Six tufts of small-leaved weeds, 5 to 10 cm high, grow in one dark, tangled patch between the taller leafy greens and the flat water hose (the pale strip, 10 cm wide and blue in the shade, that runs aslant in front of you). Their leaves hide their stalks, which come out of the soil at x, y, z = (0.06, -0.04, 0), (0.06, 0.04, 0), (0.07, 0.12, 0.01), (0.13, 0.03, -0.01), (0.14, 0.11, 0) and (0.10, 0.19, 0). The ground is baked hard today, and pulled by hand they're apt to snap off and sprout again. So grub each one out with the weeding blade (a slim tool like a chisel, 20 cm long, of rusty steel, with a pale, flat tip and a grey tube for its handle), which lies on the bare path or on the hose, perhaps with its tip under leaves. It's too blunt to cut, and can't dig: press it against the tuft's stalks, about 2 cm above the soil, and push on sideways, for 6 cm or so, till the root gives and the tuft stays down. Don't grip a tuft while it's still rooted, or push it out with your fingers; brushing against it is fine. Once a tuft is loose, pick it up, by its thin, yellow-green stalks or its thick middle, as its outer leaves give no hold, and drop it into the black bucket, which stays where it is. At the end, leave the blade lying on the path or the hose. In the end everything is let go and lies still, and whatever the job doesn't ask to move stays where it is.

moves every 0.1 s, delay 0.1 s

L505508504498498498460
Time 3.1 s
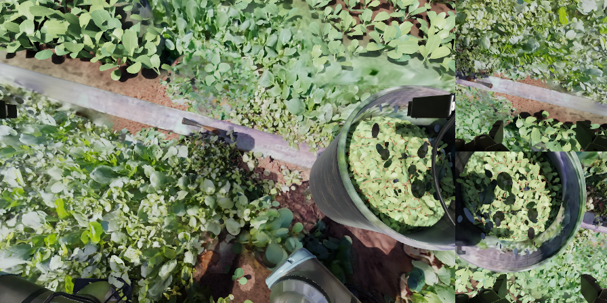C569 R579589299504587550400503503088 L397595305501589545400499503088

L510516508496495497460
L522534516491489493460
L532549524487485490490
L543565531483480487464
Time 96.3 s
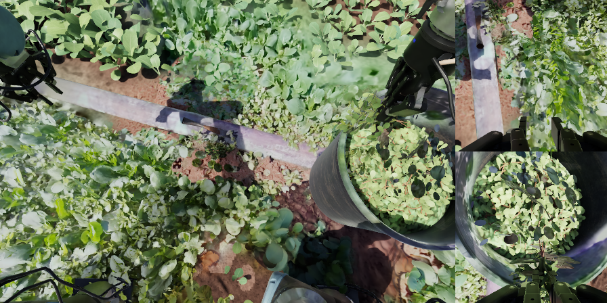C569 R576612308494598481473480406013 L383641342516598492455500411033

R548513486
R531509491
R519505495
R511503498
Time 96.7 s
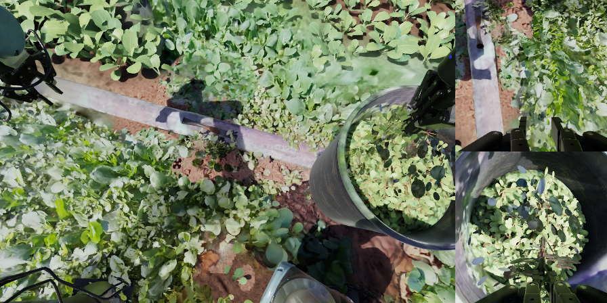C569 R589616304494598481473480406013 L383641342516598492455500411033

R506501499
R503501500
R502500500
hold
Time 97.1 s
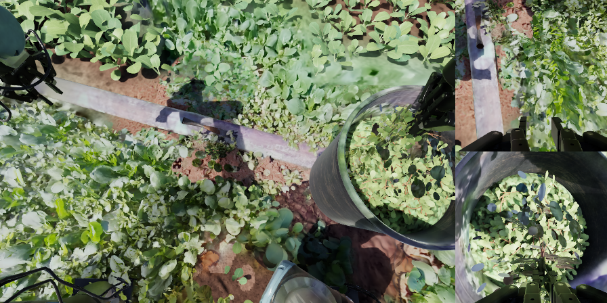C569 R590616303494598481473480406013 L383641342516598492455500411033

hold
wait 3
R500500500500500500531
R500500500500500500531
R500500500500500500531
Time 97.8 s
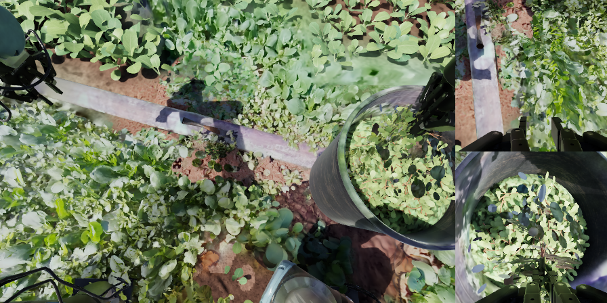C569 R591616303494598481473480406013 L383641342516598492455500411033

R500500500500500500531
R492498502500500500524
R485496504500500500507
R464490510
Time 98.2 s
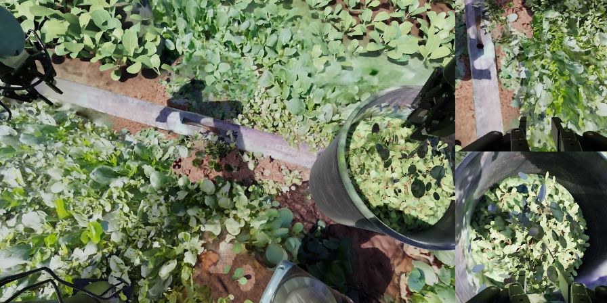C569 R590616303494598481473480406044 L383641342516598492455500411033

R445484515
R424479520
R410475523
R400482525
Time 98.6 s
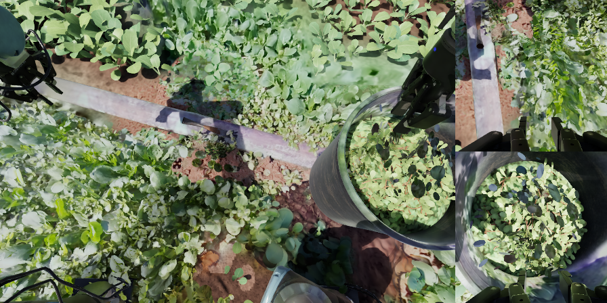C569 R579613306495598481473480406044 L383641342516598492455500411033

R395489526
R402504524
R411517521
R427526517
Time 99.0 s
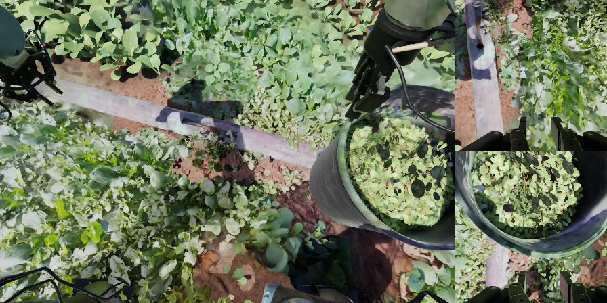C569 R555610313495598481473480406044 L383641342516598492455500411033

R441531515
R444543513500503500500
R443553514500506499500
R437566515502514498500
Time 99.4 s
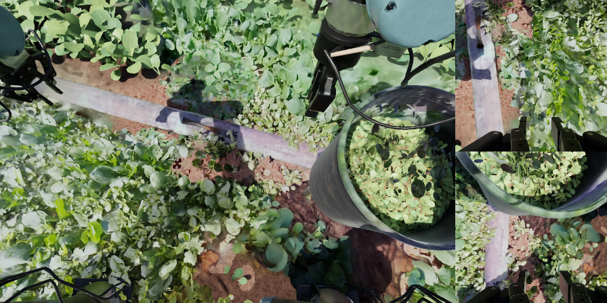C569 R539617317495598481473480406044 L383641342516598492455500411033

R432575517503521497500
R430583517504531496500
R429587517505539495500
R429590517506544494500
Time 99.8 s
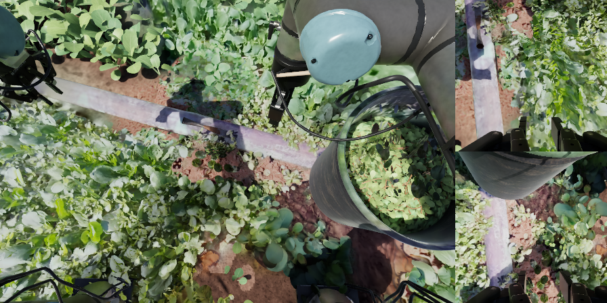C569 R524634321494599484457484411044 L383641342516598492455500411033

R429591517506548494500
R429592517506550493500
R429592516506551493500
R433593515506549493500
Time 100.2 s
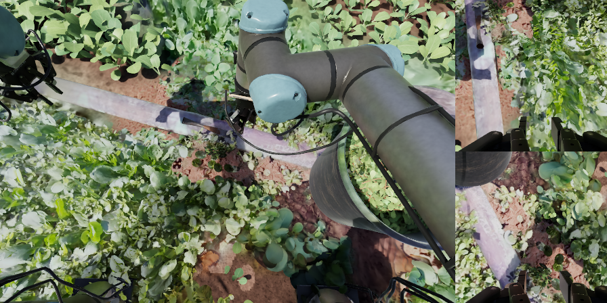C569 R507655326495600492426491433044 L383641342516598492455500411033

R436595514506546494500
R448596511505537495500
R459597508504529496500
R474589504502519497500
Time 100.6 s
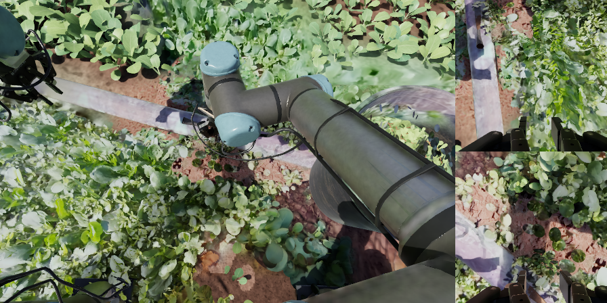C569 R491677330499600498406498466044 L383641342516598492455500411033

R485580502501511498500
R492563500500506499500
R496548499
R498531499
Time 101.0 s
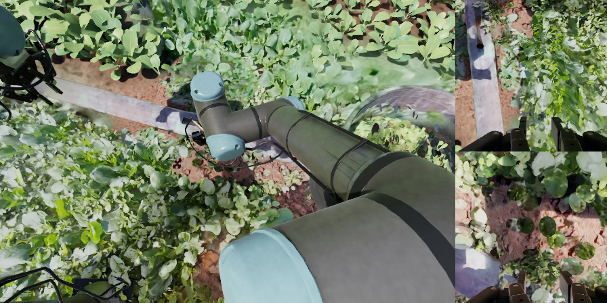C569 R486697331500600500403500478044 L383641342516598492455500411033

R499519498
R500510498
R500506498
R500504499
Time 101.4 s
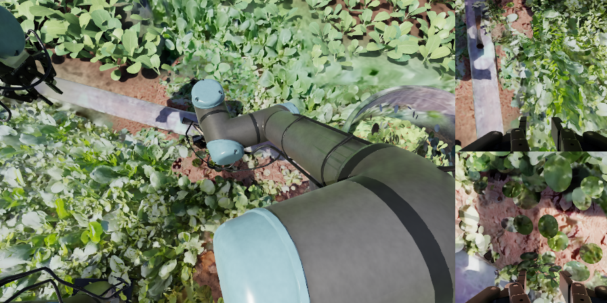C569 R486702331500600500402500478044 L383641342516598492455500411033

R500503499
R500502499
hold
hold
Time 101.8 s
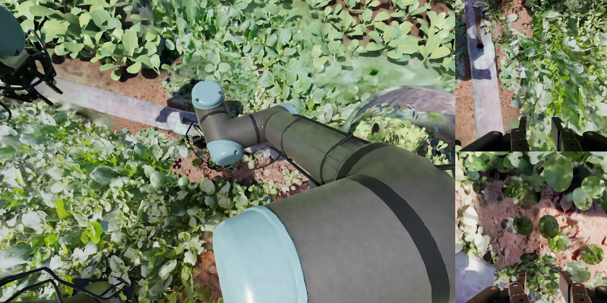C569 R486703331500600500402500478044 L383641342516598492455500411033

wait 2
R500507500
R500514501501499500500
R499528502
R499539502501498500500
R499541502
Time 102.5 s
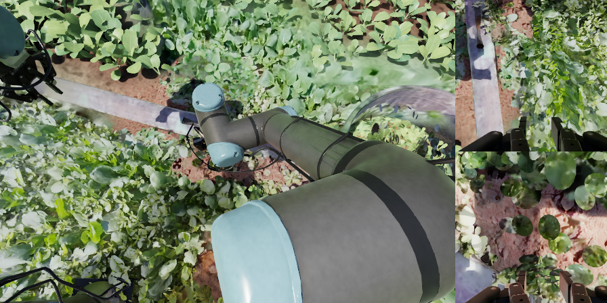C569 R486706331500600500402500478044 L383641342516598492455500411033

R499539501
R499532501
R500525500
R500517500
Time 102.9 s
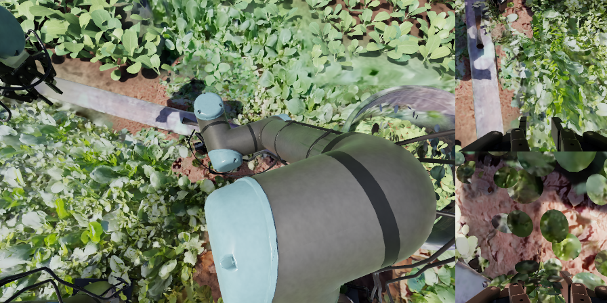C569 R486715331500600500403500477044 L383641342516598492455500411033

R500510500
R500506500
R500503501
hold
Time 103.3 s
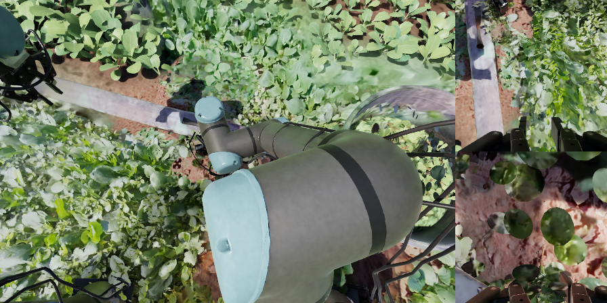C569 R486719331500600500403500477044 L383641342516598492455500411033

hold
hold
R500499501500500500460
R500498501500500500460
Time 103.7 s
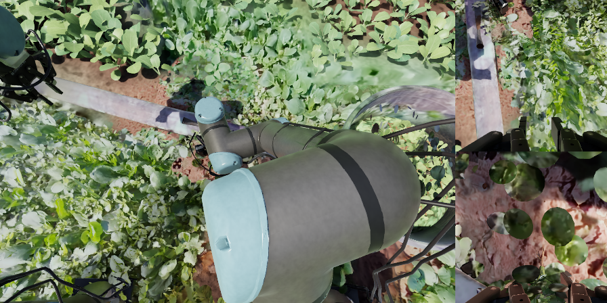C569 R486719331501600500403501477044 L383641342516598492455500411033

R500499501500500500460
hold
R500499500500500500469
R500500500500500500485
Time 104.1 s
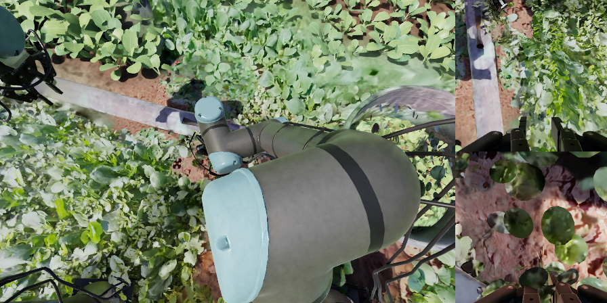C569 R486719331501600500403501477015 L383641342516598492455500411033

R500500500500500500486
R500500500500500500486
R500491500500500500486
R500483500
R500459500
R500438500
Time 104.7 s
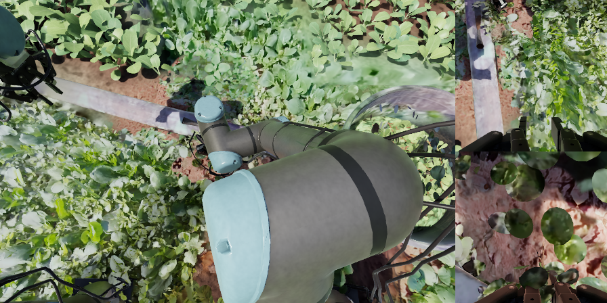C569 R486717331501600500403501477013 L383641342516598492455500411033

R504416499
R509401497
R520394493
R530391489
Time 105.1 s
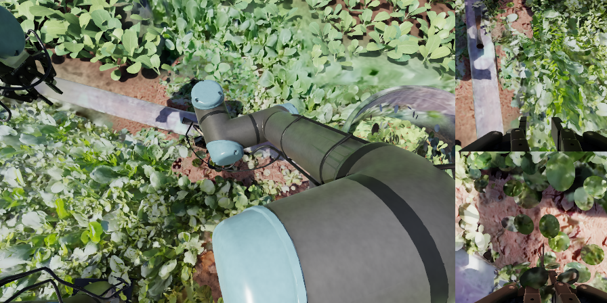C569 R487699331501600500403501477013 L383641342516598492455500411033

R542393484
R552396481
R559399478
R563402476
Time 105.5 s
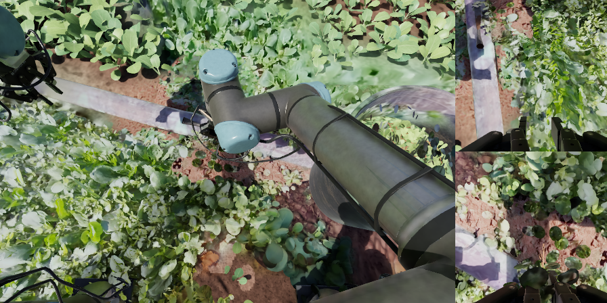C569 R496673328501600500403501477013 L383641342516598492455500411033

R565404475
R566404475
R567404475
R568405475
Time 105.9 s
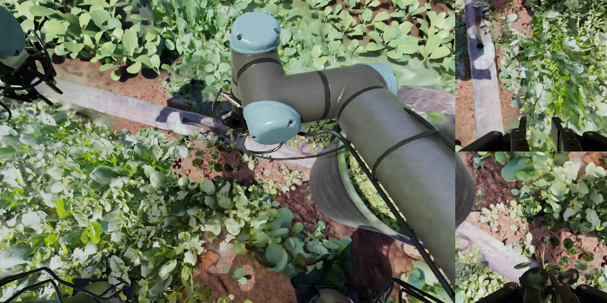C569 R511650323501600500403501477013 L383641342516598492455500411033

R566411475
R565416475
R557429478
R551439480
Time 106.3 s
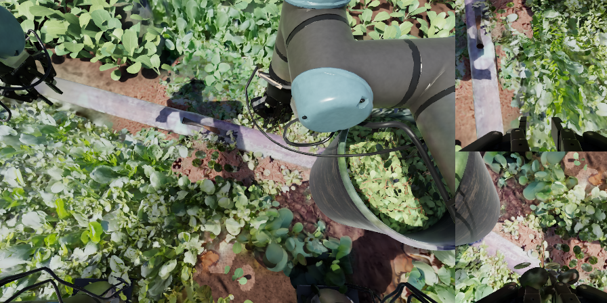C569 R527628317501600500403500477013 L383641342516598492455500411033

R551447481
R554451480
R569460475
R583468470
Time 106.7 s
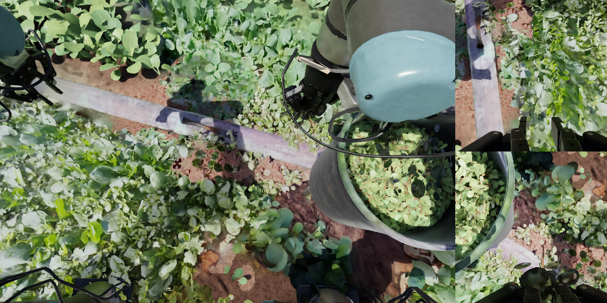C569 R540615312500600500403500477013 L383641342516598492455500411033

R594485466
R602499463
R602512462
R600520462
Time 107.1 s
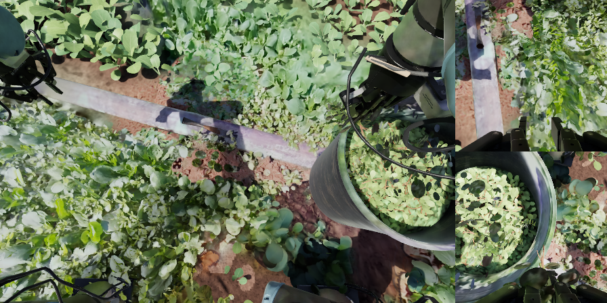C569 R562609305501600500403501477013 L383641342516598492455500411033

R588521467
R578520471
R559516478
R544513483
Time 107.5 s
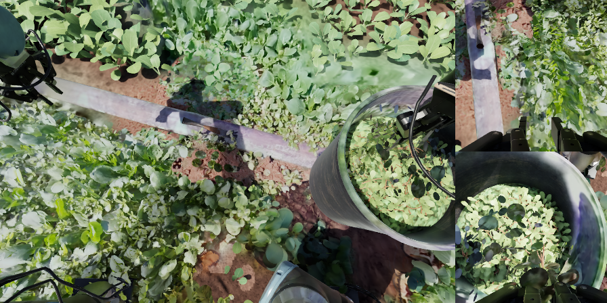C569 R584614297500600500403500477013 L383641342516598492455500411033

R528508489
R516505493
R508503496
R504502498
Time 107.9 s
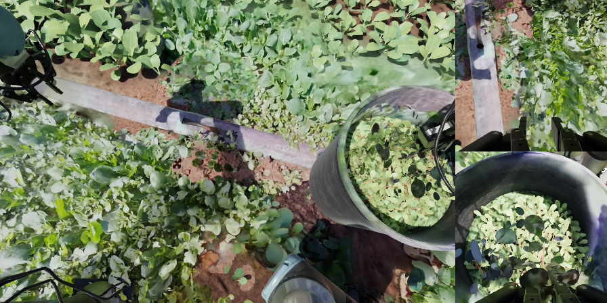C569 R592616294500600500403500477013 L383641342516598492455500411033

R502502499
hold
hold
hold
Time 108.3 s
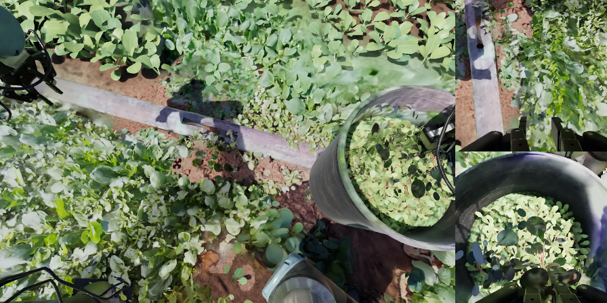C569 R593616294500600500403500477013 L383641342516598492455500411033

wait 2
R499499501500500500539
R499499501500500500539
R499499501500500500539
R500499500500500500539
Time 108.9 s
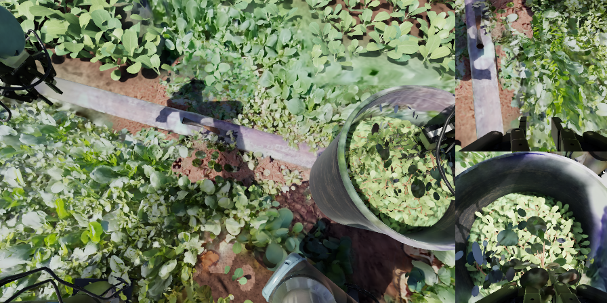C569 R593617294500600500403500477018 L383641342516598492455500411033

R497492501500500500530
R494484502500500500514
R485464504
R478447506
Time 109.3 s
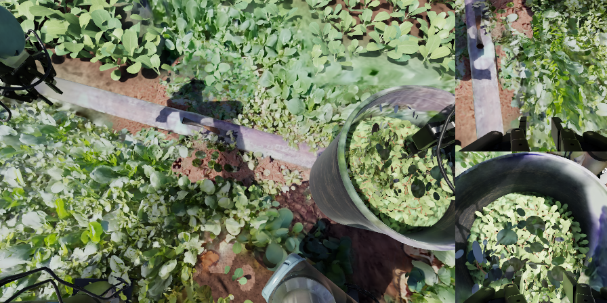C569 R592615294501600500403501477052 L383641342516598492455500411033

R474439507
R473436507
R478447506
R482458504
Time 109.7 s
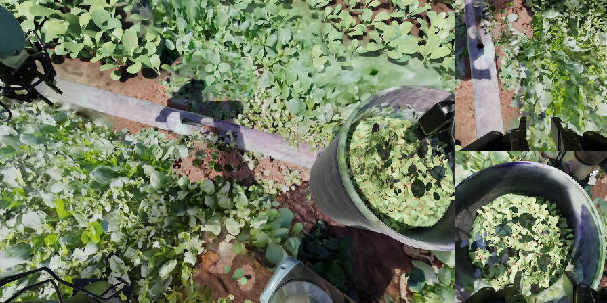C569 R587601296501600500403501477052 L383641342516598492455500411033

R489473503
R493484502
R497492501
R499496500
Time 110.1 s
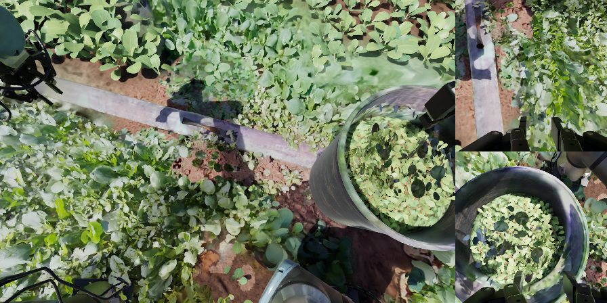C569 R583593297501600500403501477052 L383641342516598492455500411033

R500499500
hold
hold
hold
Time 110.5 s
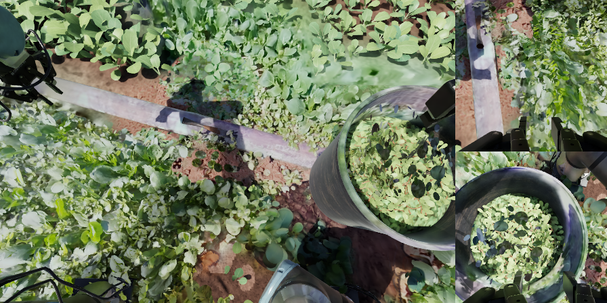C569 R583593297501600500403501477052 L383641342516598492455500411033

hold
hold
hold
hold
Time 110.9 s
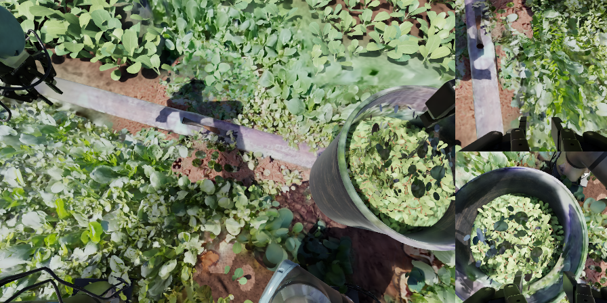C569 R583593297501600500403501477052 L383641342516598492455500411033

hold
hold
hold
hold
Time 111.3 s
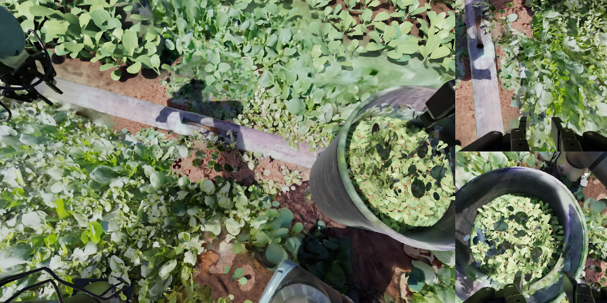C569 R583593297501600500403501477052 L383641342516598492455500411033

hold
hold
hold
hold
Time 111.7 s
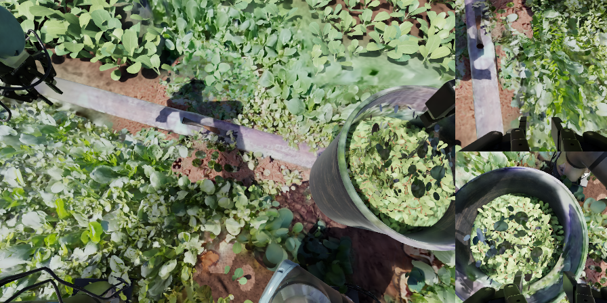C569 R583593297500600500403501477052 L383641342516598492455500411033

done
